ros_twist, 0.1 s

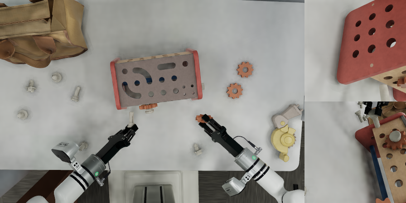R 320 -164 71, 61 69 -40, 55 0 84, 48. L 305 72 97, 51 -59 -62, 15 -65 74, 25. Camera 489 4 858, -13 0 -99, 0 -100 0

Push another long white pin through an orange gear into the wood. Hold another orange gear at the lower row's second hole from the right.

right_twist: {linear: {x: 0.040, y: 0.097, z: 0.018}, angular: {x: -0.29, y: -0.47, z: 0.42}}
right_gripper: {position: 0.038}
left_twist: {linear: {x: -0.006, y: -0.131, z: -0.004}, angular: {x: -0.43, y: 0.08, z: 0.09}}
left_gripper: {position: 0.013}
